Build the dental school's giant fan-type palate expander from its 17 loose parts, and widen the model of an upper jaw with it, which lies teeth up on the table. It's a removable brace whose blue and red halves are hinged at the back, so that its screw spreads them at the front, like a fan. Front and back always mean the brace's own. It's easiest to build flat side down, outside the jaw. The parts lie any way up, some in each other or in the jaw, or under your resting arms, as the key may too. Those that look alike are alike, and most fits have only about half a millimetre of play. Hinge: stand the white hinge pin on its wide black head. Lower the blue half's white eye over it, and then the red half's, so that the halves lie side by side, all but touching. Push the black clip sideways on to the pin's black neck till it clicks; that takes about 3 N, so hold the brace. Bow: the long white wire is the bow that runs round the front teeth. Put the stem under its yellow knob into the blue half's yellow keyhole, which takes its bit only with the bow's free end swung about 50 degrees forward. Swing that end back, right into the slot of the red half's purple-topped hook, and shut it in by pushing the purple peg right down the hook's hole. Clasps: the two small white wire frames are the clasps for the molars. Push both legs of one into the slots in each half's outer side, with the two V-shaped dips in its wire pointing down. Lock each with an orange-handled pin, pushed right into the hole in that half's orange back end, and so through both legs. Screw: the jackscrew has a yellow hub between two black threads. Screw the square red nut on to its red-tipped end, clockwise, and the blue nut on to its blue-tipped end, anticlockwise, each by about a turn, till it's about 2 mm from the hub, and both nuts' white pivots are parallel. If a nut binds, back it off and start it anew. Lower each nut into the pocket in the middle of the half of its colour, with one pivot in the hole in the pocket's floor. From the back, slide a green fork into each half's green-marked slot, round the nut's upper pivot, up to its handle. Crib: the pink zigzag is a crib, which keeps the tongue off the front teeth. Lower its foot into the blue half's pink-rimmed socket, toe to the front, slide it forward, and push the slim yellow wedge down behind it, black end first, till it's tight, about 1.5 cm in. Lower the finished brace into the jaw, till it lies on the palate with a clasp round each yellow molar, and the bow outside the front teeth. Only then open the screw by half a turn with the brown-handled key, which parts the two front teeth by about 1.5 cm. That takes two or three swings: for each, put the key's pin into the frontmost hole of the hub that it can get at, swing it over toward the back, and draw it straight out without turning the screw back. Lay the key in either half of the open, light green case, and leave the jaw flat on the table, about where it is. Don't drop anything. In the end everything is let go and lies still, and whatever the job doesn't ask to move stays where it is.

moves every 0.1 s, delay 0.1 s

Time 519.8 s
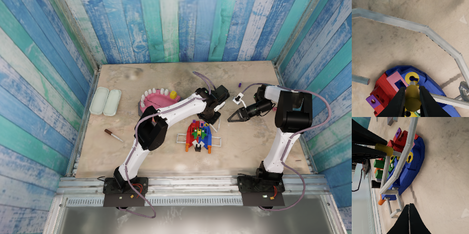C560 R559717365415550483536579550000 L535716366516596520575501434015

hold
L500504500
L501506501500500499490
L501507501
L501508501
L501506501
L501506500500500499490
L501503500
